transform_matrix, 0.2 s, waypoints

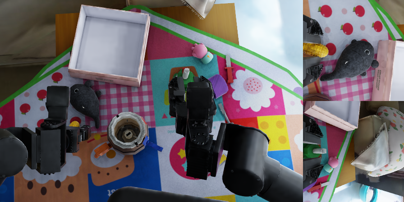R 417 -99 140, 80 -6 -60, -7 -100 0, 27. L 343 204 33, 32 -4 -95, -13 -99 0, 25. Camera 144 16 1115, 23 -2 -97, -9 -100 0
right matrix: 0.594 -0.073 0.801 0.417 -0.047 -0.997 -0.057 -0.099 0.803 -0.004 -0.596 0.140; gripper: 0.027
left matrix: 0.938 -0.133 0.320 0.343 -0.126 -0.991 -0.043 0.204 0.323 0.000 -0.946 0.033; gripper: 0.025

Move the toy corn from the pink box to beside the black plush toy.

right matrix: 0.594 -0.074 0.801 0.417 -0.047 -0.997 -0.058 -0.099 0.803 -0.003 -0.596 0.140; gripper: 0.028
left matrix: 0.938 -0.132 0.320 0.343 -0.123 -0.991 -0.048 0.202 0.324 0.005 -0.946 0.028; gripper: 0.000
